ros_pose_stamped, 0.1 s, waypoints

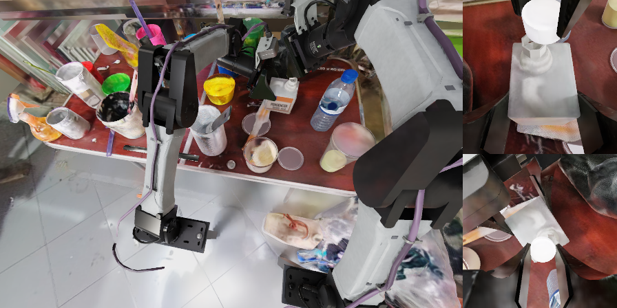R 497 4 187, 37 59 -72, 86 -51 2, 28. L 497 44 108, 4 -95 -31, -100 -4 -2, 69. Camera 52 -3 562, 37 21 -90, 33 -94 -9
right_pose: {position: {x: 0.4968, y: 0.0042, z: 0.1870}, orientation: {x: -0.803, y: -0.463, z: -0.330, w: 0.178}}
right_gripper: {position: 0.0279}
left_pose: {position: {x: 0.4974, y: 0.0441, z: 0.1081}, orientation: {x: 0.579, y: -0.567, z: 0.427, w: 0.400}}
left_gripper: {position: 0.0692}

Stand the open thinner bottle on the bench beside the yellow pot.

right_pose: {position: {x: 0.4878, y: 0.0037, z: 0.1914}, orientation: {x: -0.804, y: -0.468, z: -0.309, w: 0.199}}
right_gripper: {position: 0.0000}
left_pose: {position: {x: 0.4852, y: 0.0423, z: 0.1290}, orientation: {x: 0.564, y: -0.547, z: 0.441, w: 0.434}}
left_gripper: {position: 0.0283}
